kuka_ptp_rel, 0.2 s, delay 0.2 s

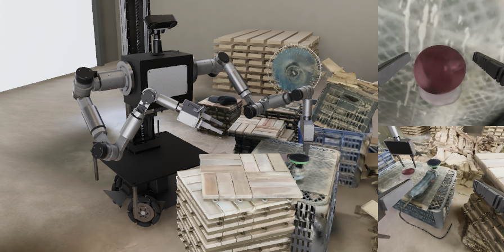R joints 146 -88 -119 -108 39 85 8, 520 18 631, 59 68 -43, 76 -66 0, 91. L joints -133 -82 91 -75 -5 114 -42, 594 509 412, 5 4 -100, 70 -71 0, 91. Torso joints 155. Base. Camera 1594 -917 1153, -76 55 -34, 59 81 0

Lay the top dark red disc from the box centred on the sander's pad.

R: GRIP(92.0)
L: PTP_REL {A1 0.24, A2 0.00, A3 0.00, A4 0.27, A5 0.00, A6 -0.48, A7 0.01}
L: GRIP(91.9)
